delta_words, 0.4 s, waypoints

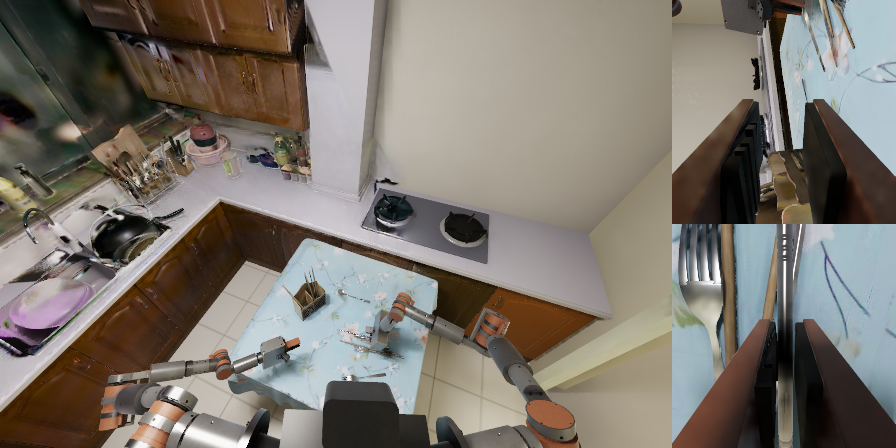R 165 1259 498, -21 97 9, 24 -4 97, 7. L -167 1165 437, 87 21 45, -18 98 -10, 17. Camera 1318, 0 72 69, 100 0 0

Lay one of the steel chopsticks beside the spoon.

R left 25 up 1 away 136 tipaway 4 cw 7 tipright 1 close 7 L right 2 up 1 near 1 tipaway 0 close 1
